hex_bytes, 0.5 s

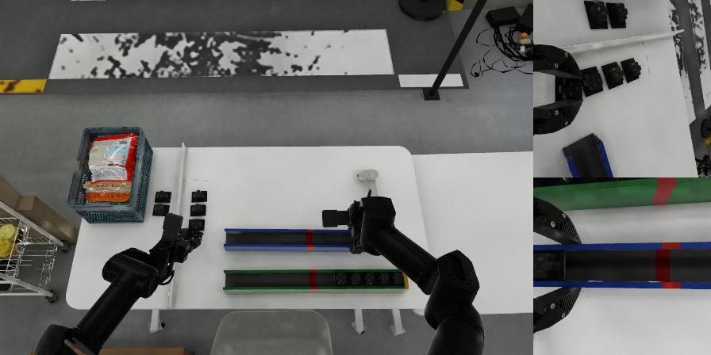R 267 1322 425, 0 100 0, 2 0 100, 62. L -264 1302 440, 18 79 59, 95 1 -30, 32. Camera 1362, -1 90 45, 100 1 0

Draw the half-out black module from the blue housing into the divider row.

800800800800800800C557977E38AE9E07F75A4FFF
